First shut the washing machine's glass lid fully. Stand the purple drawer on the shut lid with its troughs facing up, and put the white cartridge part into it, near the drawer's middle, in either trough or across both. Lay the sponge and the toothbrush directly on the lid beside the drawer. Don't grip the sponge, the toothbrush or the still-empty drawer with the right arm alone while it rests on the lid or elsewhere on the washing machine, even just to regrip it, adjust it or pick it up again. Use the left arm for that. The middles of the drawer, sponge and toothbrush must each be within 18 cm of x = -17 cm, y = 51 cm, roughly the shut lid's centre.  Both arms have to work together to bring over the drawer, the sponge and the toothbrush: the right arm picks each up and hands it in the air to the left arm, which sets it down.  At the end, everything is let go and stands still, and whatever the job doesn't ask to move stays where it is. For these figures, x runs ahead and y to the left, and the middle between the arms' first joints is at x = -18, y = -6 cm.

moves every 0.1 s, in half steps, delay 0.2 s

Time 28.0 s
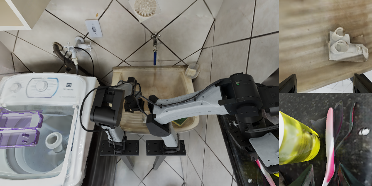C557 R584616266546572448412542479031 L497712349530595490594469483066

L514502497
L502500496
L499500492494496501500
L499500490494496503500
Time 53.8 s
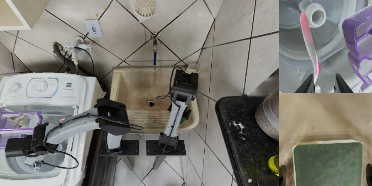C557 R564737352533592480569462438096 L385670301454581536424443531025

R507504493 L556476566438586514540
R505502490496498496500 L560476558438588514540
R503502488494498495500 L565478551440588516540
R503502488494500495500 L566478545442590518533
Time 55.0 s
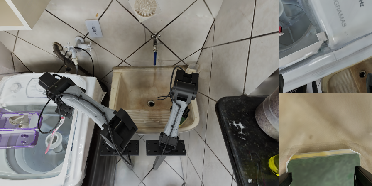C557 R566738352536592482568461438065 L417659342477592533554484583097

R459428526501496508490 L597534536486602517500
R440412554509494511490 L595534530492602517500
R406408573512494515490 L594536524507602513500
R378410574512494521490 L594538524517602510500
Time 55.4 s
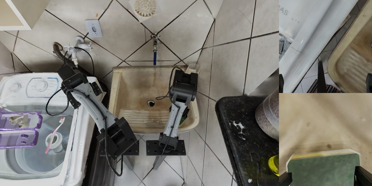C557 R562731352535591479571460443065 L433662349488593536590494544097

R353414557506494525490 L594538522534600505500
R341414540503498528490 L594534526546602505500
R340410530503502528490 L592526524556598506500
R341406526503504528490 L590518525564596507500
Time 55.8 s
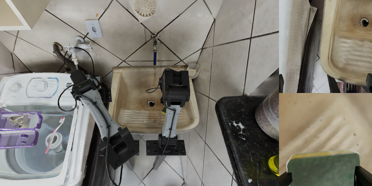C557 R542720364530594486580467449065 L448668350506588547600495497097

R342404530505508527490 L576508522563582509500
R342402532507508527490 L566502519561572508500
R342402534509510527490 L551498517550554507500
R342408530509512527490 L539496512540542504500
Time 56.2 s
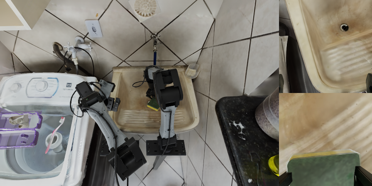C557 R518708371520597490585477452065 L460672351526574562590505457097

R345414518505512527490 L527496511526526503500
R347420506501512526490 L517500506516516500500
R366428494499510526490 L514502503508510497500
R383434486498510524490 L510506501504506496500
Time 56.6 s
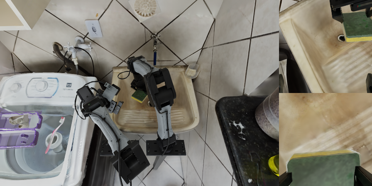C557 R493695378510600498587491451065 L463670352533565568583515446097

R417450481496510520490 L510508501503506494500
R437460484496510516490 L510508501503504494500
R461474488497508512490 L508508499
R475480493497506510490 L506506499
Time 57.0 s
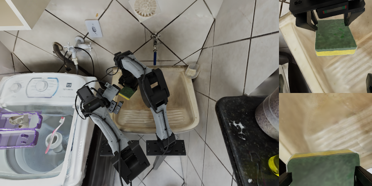C557 R479688377502600499586497449065 L464670352535564569581516444097

R480482496499506510490
R480482500499504510490
R480482500501504510490
R480482502501502510490
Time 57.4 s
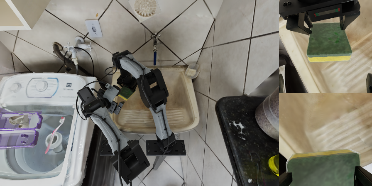C557 R478687376502600497585497448065 L465671352536563569581515443097

R484486500501502508490
R488488501
R494494499
R496494500
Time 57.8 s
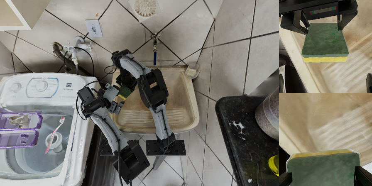C557 R477686376499600497585499447065 L465671352537563569581515443097

hold
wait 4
L501508506
L503514512
L505528527500498502500
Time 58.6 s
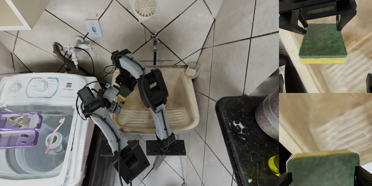C557 R476685376498600497585500447065 L465671352537563569581515443097

L508534539
L509538549501494506500
L504536555501492506500
L497524550503490508500
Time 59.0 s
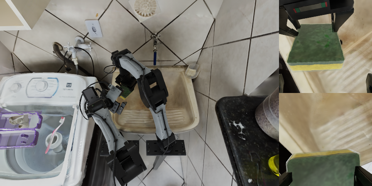C557 R476685376498600497585500447065 L469677355540563566579513440097

L490514543505488507500
L487504529505488507500
L486496521505490507500
L486492515503492506500
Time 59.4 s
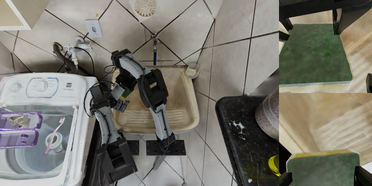C557 R476685376498600497584500446065 L471682360539564566580512441097

L489494511503494506500
L491496509504496504500
L491496509504496504500
L493496507502496504460
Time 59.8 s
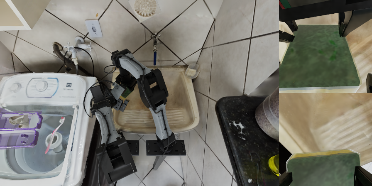C557 R476685376498600497584500446065 L470681361537564568581514443097

L496498504500498502460
L496498502500498502477
L498498502500500502493
L498498502500500502493
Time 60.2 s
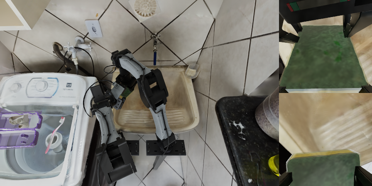C557 R476685376498600497585500447065 L469681362535564568581515444063

L498498502500500502493
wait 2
R500500500500500500533
R500500500500500500533
R500500500500500500521
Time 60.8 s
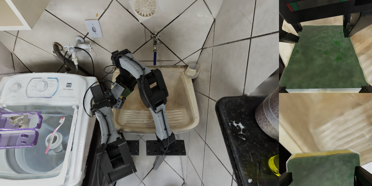C557 R476685376498600497585500447076 L469681362535564568581515444063

L502494500
L504494500
L504496500
R500492500 L504496498
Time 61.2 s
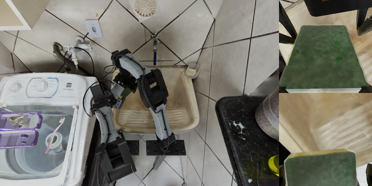C557 R476685376498600497585500447097 L468682362534565568582516445063

R500484500 L504496498
R504466502 L504496498
R508452505500502498500 L504496500
R531442513498510498500 L494488501504496498490
R556442520496516498500 L482480502506490499490
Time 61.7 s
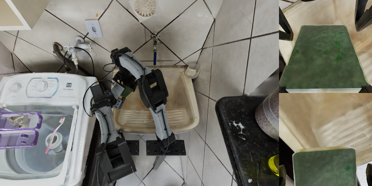C557 R475680378496600499585503447097 L468682362534565568582516444063

R597456530494528495500 L453460503508476499490
R629468539494538495500 L432444501510464499504
R653480540494546497500 L403420490514446499500
R663482541498548498500 L388408478516434500490
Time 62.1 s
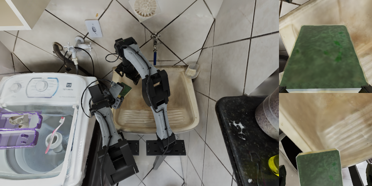C557 R486669384495600503577505437097 L463676363527562574586519452063

R646482529502544500500 L376402459516422498490
R625480521504538500500 L371404445516416498504
R586484509504526500500 L368422430511412493500
R558490504502516500500 L367438422509408489490
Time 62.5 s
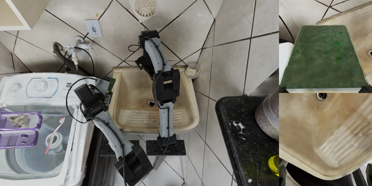C557 R512666390496600504557506418097 L444658359496551586596526489063

R530498501500508500500 L360462415508404483490
R516502502 L353482408508402477504
R508502501 L348498396509398475500
R508502501 L345502388511396475490
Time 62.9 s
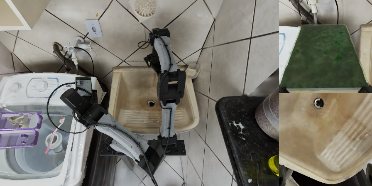C557 R518665390496600505552507415097 L423647347459546579591521535063

R508502501 L350502374514396479490
R508502501 L357496361518394486490
R506502501 L371490342519394492490
R504502500 L384486333521396496490
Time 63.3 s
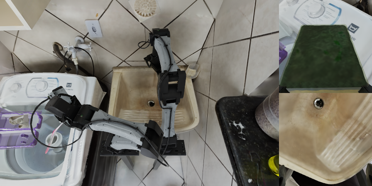C557 R518665390496600505552507415097 L400650328432553552564507577063

L402484321520396500490
L419482315522396504490
L437482309519398506490
L452484304519398508490
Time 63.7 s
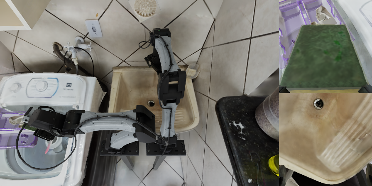C557 R519665390496600505552507415097 L384652302419555517518496598063

L458494319517412510490
L459502335513426513490
L443524373507454511490
L423536404503478510504
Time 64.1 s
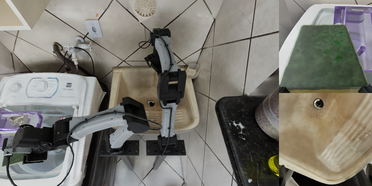C557 R519665390496600505552507415097 L378654275419557486474486595063

L401560450497510512500
L387572482495534514490
L395578507490546517490
L410582519488550519504
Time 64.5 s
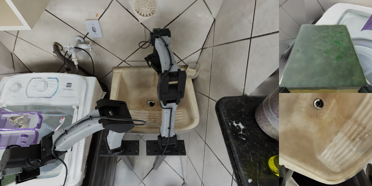C557 R519665390496600505552507415097 L365666264421559486471483594063

L438570518488540519500
L458564514488532519490
L477546506490518515490
L486534499493510513490
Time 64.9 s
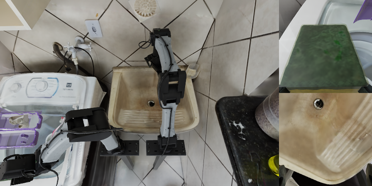C557 R519665390496600505552507415097 L355681269418557504493484598063

L495522493495502510490
L499520492495500508490
L503520490496498504528
L503522490498498502528
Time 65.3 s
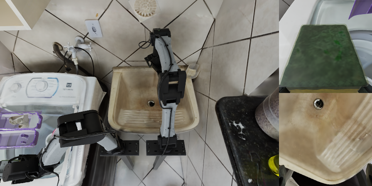C557 R519665390496600505552507415097 L353683270415552507499485599063

L505522490498496500519
L507524491
L509526491
L509528491
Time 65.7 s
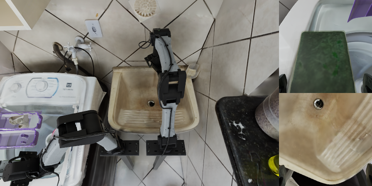C557 R519665390496600505552507415097 L352683270414551507500486599089

L509524491
L505516492
L505498492
L507490495
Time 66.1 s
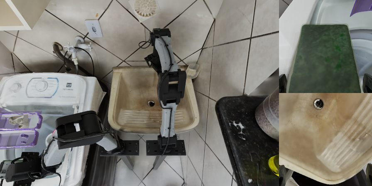C557 R519665390496600505552507415097 L353686269415552507499486599089

L517476496
L526460497
L537434496
L542416498
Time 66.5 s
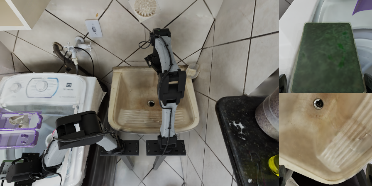C557 R519665390496600505552507415097 L354685268415552505498486599090

L542412504
L537412508
L527426511502506498500
L521442510502506498500
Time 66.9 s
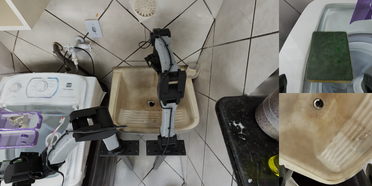C557 R519665390496600505552507415097 L360673267414551503496488599090

L517466512504504496500
L511478511504504496500
L505476511
L503470508
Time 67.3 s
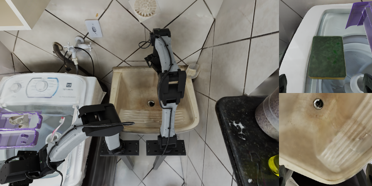C557 R519665390496600505552507415097 L362669267415553504496487599090

L499468508
L499466506499504506500
L499468506499504506500
L500480504
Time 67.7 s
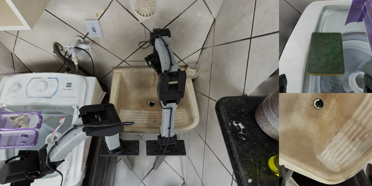C557 R519665390496600505552507415097 L363668267415553504497486599090

L500494502
L502504500
L502506500
hold
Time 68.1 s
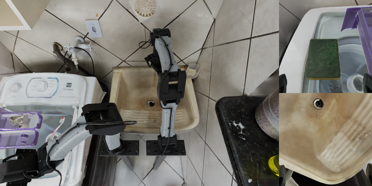C557 R519665390496600505552507415097 L363665268414551506498486599090

hold
hold
hold
hold
